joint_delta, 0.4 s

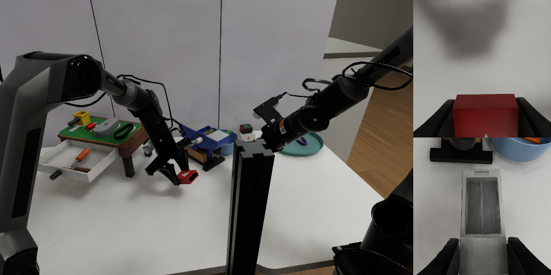R joints 21 86 -31 -29 -3 15, 318 -173 122, 58 28 -76, 55 -83 11, 31. L joints -25 128 -85 -28 61 -56, 318 44 62, -24 -34 -91, 72 -69 7, 39. Camera -224 70 498, 85 -16 -50, -18 -98 0

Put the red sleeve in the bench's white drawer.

R621456485600602433469 L516488526447495440461
